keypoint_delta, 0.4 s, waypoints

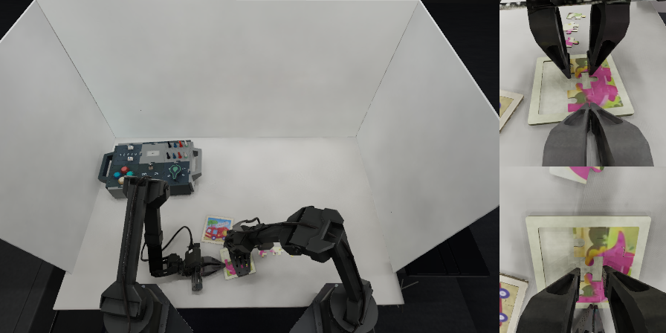R -25 994 286, 0 100 -1, 27 -1 -96, 19. L -80 1005 269, 92 36 14, 15 0 -99, 0. Camera 1018, 1 83 56, 100 -2 0

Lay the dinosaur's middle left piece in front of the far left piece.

R494511501502500496499500504 L499510501495513498495513498
